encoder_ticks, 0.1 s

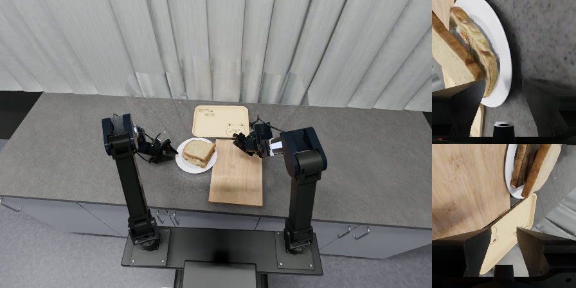R joints 15 115 55 11 -26 42, 420 -60 114, 47 57 -68, 12 72 68, 33. L joints 16 138 82 -36 48 7, 403 238 39, 16 -72 -67, -16 65 -74, 47. Camera -190 -1 996, 57 3 -82, 3 -100 -2
2218,3352,2669,2176,1750,2529,33,2233,3623,2980,1634,2596,2129,47

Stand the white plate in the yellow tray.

2218,3352,2669,2175,1750,2529,33,2233,3629,2982,1636,2596,2130,46
